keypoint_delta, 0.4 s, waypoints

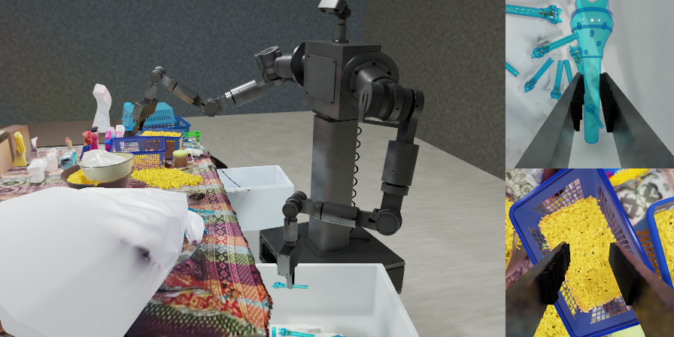R -594 600 2235, -39 91 11, 28 0 96, 37. L 139 954 1383, 3 100 0, 38 -1 92, 14. Camera 815, 0 34 94, 100 0 0

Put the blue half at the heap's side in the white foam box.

R500500500501500505499500496 L514520487502501479513500506
